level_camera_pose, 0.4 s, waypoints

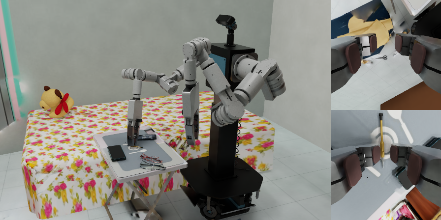R -206 866 1740, -9 93 -35, -28 -36 -89, 32. L 136 658 1370, 7 100 5, 36 -7 93, 51. Camera 881, 0 34 94, 100 0 0
R448717685491593465472464411032 L534664592507600505536493593051

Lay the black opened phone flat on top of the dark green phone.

R448711686491593465472464411033 L534665593507600505536493593051
